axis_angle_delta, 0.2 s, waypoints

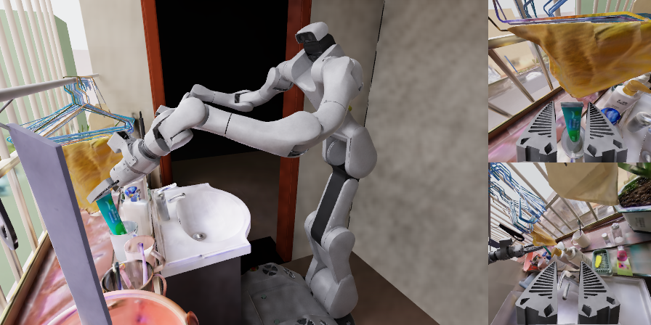R 623 -267 290, 60 64 -48, 25 -72 -65, 56. L 788 114 262, 61 -46 -64, -64 -76 -7, 81. Base. Camera 631 924 620, -32 -88 -34, -94 34 0

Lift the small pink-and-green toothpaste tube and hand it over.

right gripper: 5.7
left position: -0.5 -0.3 1.4; rotation: 0.37 -0.78 -0.51 10.1; gripper: 8.2
base: 0.0 0.0 0.0
